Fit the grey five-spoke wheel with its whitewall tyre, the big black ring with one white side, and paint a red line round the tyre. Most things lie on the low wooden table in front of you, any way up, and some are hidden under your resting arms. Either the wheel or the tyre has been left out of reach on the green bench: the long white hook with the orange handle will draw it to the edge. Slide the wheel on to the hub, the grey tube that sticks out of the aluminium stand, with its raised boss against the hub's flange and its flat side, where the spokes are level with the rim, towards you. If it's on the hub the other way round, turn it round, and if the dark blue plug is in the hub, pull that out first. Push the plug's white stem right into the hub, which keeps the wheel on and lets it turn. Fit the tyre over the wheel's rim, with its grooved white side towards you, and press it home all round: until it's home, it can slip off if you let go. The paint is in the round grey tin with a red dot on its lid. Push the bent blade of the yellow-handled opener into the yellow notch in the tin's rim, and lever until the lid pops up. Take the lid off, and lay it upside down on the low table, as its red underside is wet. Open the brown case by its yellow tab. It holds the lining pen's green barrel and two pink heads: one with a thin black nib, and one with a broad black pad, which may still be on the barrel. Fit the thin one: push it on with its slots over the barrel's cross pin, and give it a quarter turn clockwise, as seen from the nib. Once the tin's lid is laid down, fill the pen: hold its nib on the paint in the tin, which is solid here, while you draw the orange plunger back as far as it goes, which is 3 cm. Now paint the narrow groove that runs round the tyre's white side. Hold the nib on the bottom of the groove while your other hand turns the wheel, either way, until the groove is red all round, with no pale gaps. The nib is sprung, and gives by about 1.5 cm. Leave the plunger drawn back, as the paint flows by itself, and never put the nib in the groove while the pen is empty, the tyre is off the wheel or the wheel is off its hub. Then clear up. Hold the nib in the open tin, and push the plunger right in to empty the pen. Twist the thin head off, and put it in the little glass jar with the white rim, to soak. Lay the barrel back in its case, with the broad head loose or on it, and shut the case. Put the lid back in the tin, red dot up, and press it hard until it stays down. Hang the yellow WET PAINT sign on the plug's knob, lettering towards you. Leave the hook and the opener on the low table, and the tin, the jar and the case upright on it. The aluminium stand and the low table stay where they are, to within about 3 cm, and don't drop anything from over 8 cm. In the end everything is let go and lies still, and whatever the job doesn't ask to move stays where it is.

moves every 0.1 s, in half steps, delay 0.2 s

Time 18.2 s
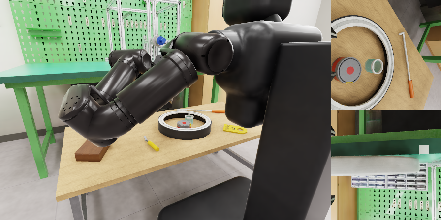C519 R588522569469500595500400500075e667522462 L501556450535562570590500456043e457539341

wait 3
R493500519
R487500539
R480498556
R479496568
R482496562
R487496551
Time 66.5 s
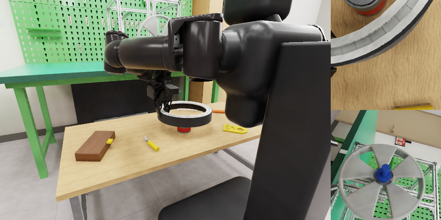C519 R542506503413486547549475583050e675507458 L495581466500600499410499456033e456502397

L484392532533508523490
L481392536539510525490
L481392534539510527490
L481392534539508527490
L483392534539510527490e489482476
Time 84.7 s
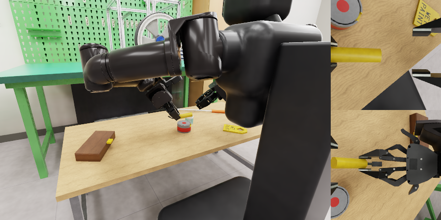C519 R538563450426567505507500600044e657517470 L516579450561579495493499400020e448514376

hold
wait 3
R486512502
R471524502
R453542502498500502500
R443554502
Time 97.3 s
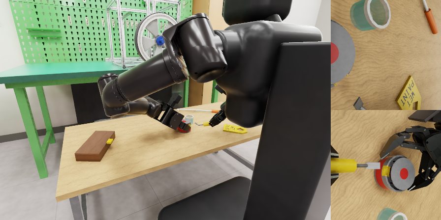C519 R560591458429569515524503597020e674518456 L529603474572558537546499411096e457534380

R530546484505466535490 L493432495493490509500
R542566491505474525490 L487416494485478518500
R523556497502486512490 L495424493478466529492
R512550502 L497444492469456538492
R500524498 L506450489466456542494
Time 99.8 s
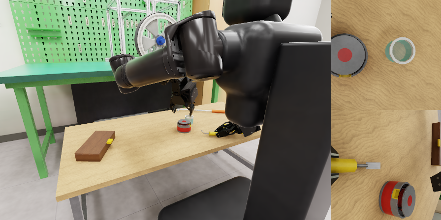C519 R567605455413549498497499600020e680520449 L523583469516594529587501451089e464521402

hold
R500502500500500500522 L505518507
R500502500500500500522 L508536513
R500478498498500500517 L512552514500500498500
R501456496498500500506 L512558516502500498500
R496436501 L511552512e509512505
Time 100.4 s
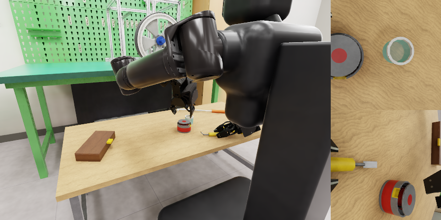C519 R568605455413550497497500600039e680519449 L524589472516594531587502451089e465523403

R492432503 L511542506e509502509
R492456503 L501522504498500502466
R494480501 L500508500498500502466
R496492501 L500500502500500500475
R496492501 L500500500500500500488
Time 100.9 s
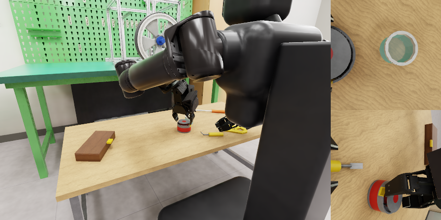C519 R567595455413549498497500600040e683513447 L526597474516594531587501451067e467526404

R496492501 L500500500500500500488
R496492501 L500500500500500500488
R496492501
R496494499
hold
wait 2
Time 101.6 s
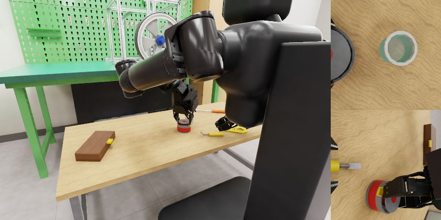C519 R567594455413549497497500600040e683513447 L526597474516594531587501451067e467525404

hold
L500482500
L500462500
L501446506506498487490
L501440510510494473490
L500446512513490451490
L504456513517488434490
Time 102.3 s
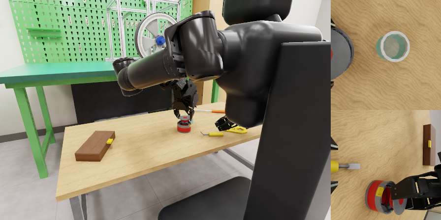C519 R567594455413549497497500600040e683513448 L527588474524591533588494453067e464525399

R490486515505494507540 L499462510518486430490
R480474530512486516540 L503466506516486429490
R460450559522474529537 L503466506516486429490
R447432580529466540519 L501470506516486427490
R441422597534464545508 L499472506516486427490
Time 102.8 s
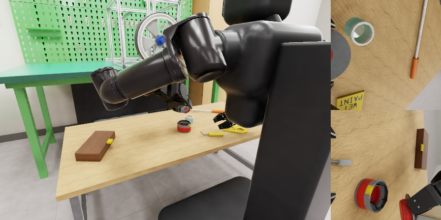C519 R563588459408539490486492599080e679517450 L529575479568554550573448456067e456532379

R442424599534462545500 L497476508514484429490
R440424601534462545500 L497474508514484429490
R440426601532466545500 L499474508514486429490
R453444580524476533500 L501484504509490447490
R468462560517484522500 L501492504507492463490e538546491
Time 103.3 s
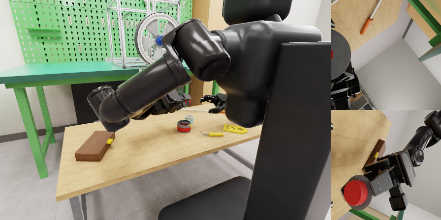C519 R548568480408506462463455581088e662531460 L530564481578494563533419452067e460544367

R486484530509494509500 L499494504505496480490e525528493
R494496513e488512498 L498500502501498494490
Re501508494
hold
hold
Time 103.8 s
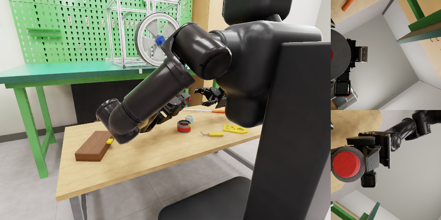C519 R544563488410500456463446576088e648538465 L530563482573480565521416450067e465551366

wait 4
R485500492
R470500484
R449496473502502502500
R436496467
R444496468
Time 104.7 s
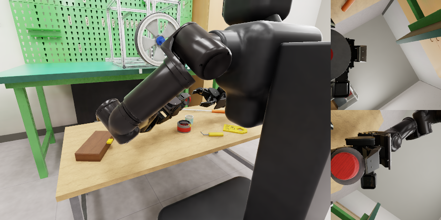C519 R538564485410501457464446576088e647539465 L530563482573480565521416450067e465551366

R455496476
R464498485
R468498486
R483498492500500500466
R494500497500500500466
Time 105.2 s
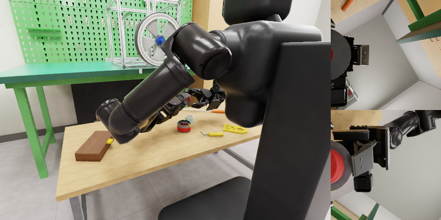C519 R527563480410500457464445575088e643540465 L530563482573480565521416450067e465551366

R500500502500500500475
R502500502500500500488
R502500502500500500488
R502502500500500500488
R502502500
R502500502
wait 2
L500500502500500500516
L500500502500500500516
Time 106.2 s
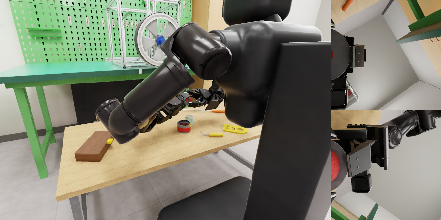C519 R526563479410500457464445575068e642541465 L530563482573480565521416450067e465551366

L500500500500500500513
hold
hold
hold
hold
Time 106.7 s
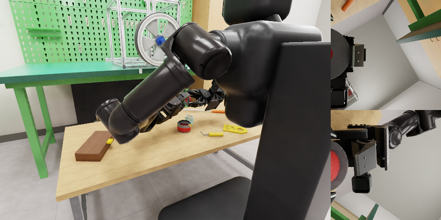C519 R526563479410500457464445575068e643541465 L530563482573480565521416450082e464550364

L483506488
L469510474
R526502514 L447516461500494516500
R553504527500500498490 L436518451502488531500
R567526541517496478490 L428516452505482551473
R567542541532490460490 L431516456507478566473
R560546546541486451490 L433508459509478570481
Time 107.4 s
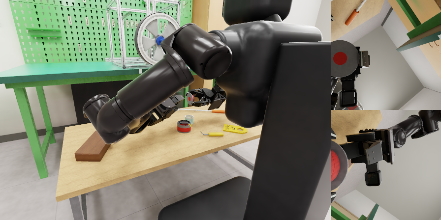C519 R535566483411508455459445572068e645537466 L517567473571495570543424451075e458542354

R553548541545484448490 L437510457507478570495
R551548541545484448490 L437510455507480570500
R553546541545482448490 L437510455507482570500
R553548541546482446490 L435512455501490569500
R551548541548484446490 L435512455493496568500
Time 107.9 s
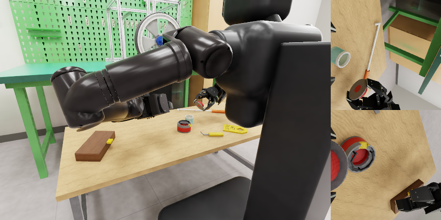C519 R551581494435564458424451542068e650526471 L498571463546529584588473461056e450523338

R549546539545482448490e491484509 L431510458486502571500
R552548537546482446490e485494508 L431506460482508572500
R544546536543484449490 L430502462481512570500
R544546532541482451490 L430502464479514570500
R532546520529488466490 L430502464475516567500
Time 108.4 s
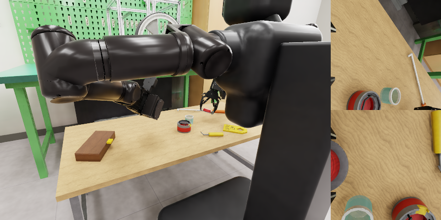C519 R565594505482597486402484514068e647521474 L480576451519562576587525457056e448508333

R515544508517492480490 L434500465475518565500
R508542503507496491490 L436502467470522559500
R502540498 L440506464463526552500
R502538500 L443510462460530543500
R502522500 L469512474473518523500
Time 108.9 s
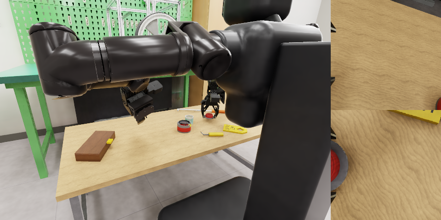C519 R570604508500600501400500507068e643522475 L460578441489583555552552432056e447508335

R500520498 L460516470467518522500
R500514500 L441514462451530532500
R500508498 L427518458445534535500
L427518458445534535500
L425514460447532535500
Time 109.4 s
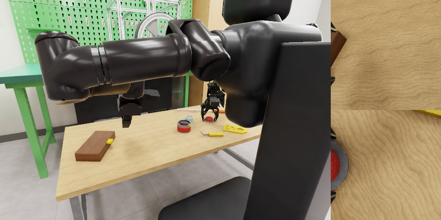C519 R570609508501600500400500507068e642524475 L447581431475594524518529406056e447511337

L443510470460524527500
L460508481474516517500
L481504491487508508500
L492502499
hold
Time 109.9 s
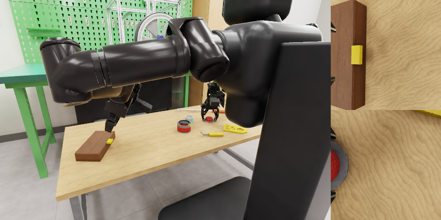C519 R570609508501600501400501507068e642524474 L435583424457591501495499400056e447513340

hold
hold
R500500500500500500514 L498518500
R500500500500500500514 L498534500
R500484500500500500511 L500556500500498498500
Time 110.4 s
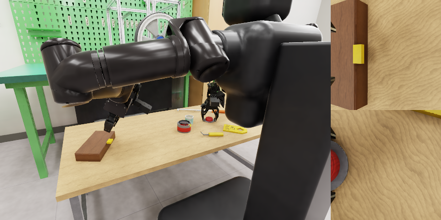C519 R570609508501600501400501507069e642523475 L434583425457590502495500400056e447514341

R500466500 L498570500500496498500
R498454502 L499564496
R497450504 L501554494
R497470504 L501542496
R497488504 L502538498
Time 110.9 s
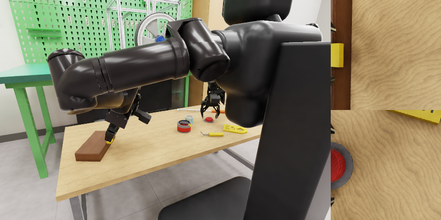C519 R570602508501600500400501506080e643522475 L434597425457590502497500400056e447519344

L500522498498500500475
L500508498498500500475
L500502500500500500483
hold
hold
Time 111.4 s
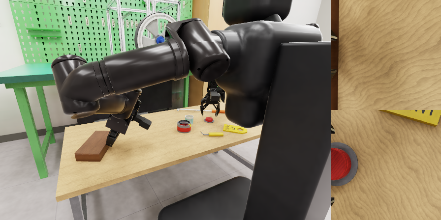C519 R570600508500600501400500506080e644521475 L434601425458591501497499400034e448521344

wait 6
L498484500501500496500
L496466499501500492500
L486442500499500490500
L477428505501500490500
L465424505501498490500
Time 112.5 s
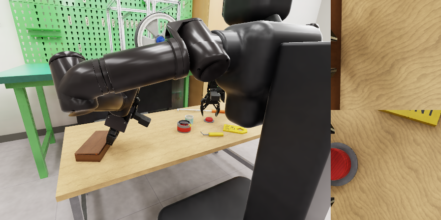C519 R570600508500600501400500506080e644521475 L434597424463593500496498400034e447518343

L459428507501498490500
L447432507501498490500
L441436506504498488500
L431442505504496488500
L427448504501496490500
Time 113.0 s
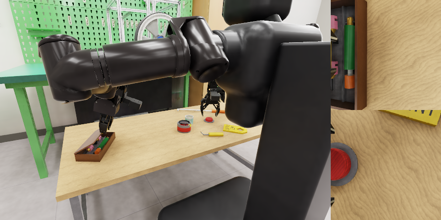C519 R570600508500600501400500506080e644521475 L427583425476597499495498400034e446511342

L425460504501496490500
L425468504502498488500
L423478504500496488500
L421486503500496488500
L425496504502496486500
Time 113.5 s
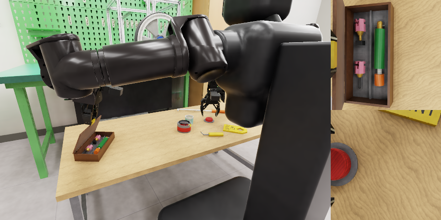C519 R570600508500600501400500506080e644521475 L410574425487599499495499400034e445511348

L427504502502496486500
L439508502502496488500
L449510501499496490500
L470502500
L490494501
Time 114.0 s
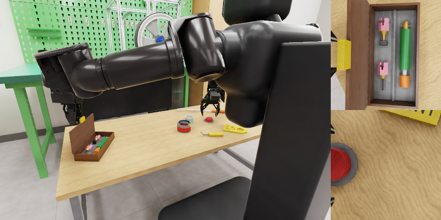C519 R570600508500600501400500506080e644521475 L395577426498600499496499400032e446513362

L496494499
L498496500
L498496500
hold
hold
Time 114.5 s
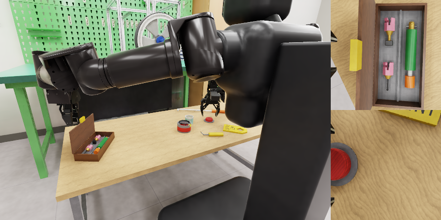C519 R570600508500600501400500506080e644521475 L393576426499600499497499400032e446513368

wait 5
L500500500500500500519
L500500500500500500519
L500500500500500500513
hold
hold
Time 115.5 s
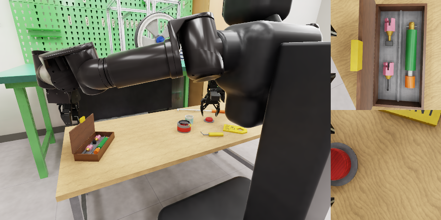C519 R570600508500600501400500506080e644521475 L393576426499600499497499400049e446513368

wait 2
L512484500
L526470499
L540462473499496504500
L548464446495492507500
L553470408488486513478
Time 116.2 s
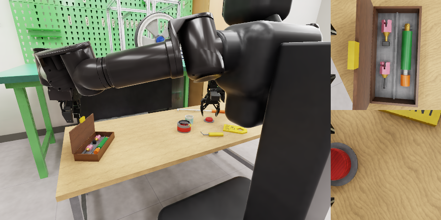C519 R570600508500600501400500506080e644521475 L398571425499600499500499400050e446510358

L555476390486480512478
L553482388487474510484
L550486396488470511495
L545492417495462505500
L541494437502454502500
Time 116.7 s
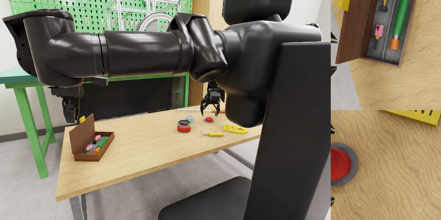C519 R570600508500600501400500506080e644521475 L409564400490599489523491403028e449499330

L533500464510444497500
L529504482517436494500
L523506493519432494500
L520506499519430494500
L517512506519430494500
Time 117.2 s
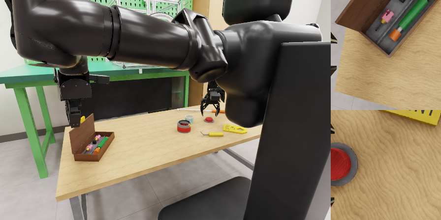C519 R570600508500600501400500506080e644521475 L416564391498600496570499429028e453491320

L513518510519430494500
L508546533515436494500
L499572552509440495500
L498566548505456495500
L493546533503470496500
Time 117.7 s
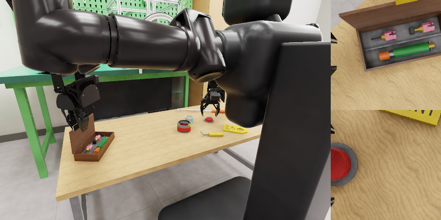C519 R570600508500600501400500506080e644521475 L419574397501599511599501483028e452495323

L492522515500484498500
L497508504
hold
hold
hold
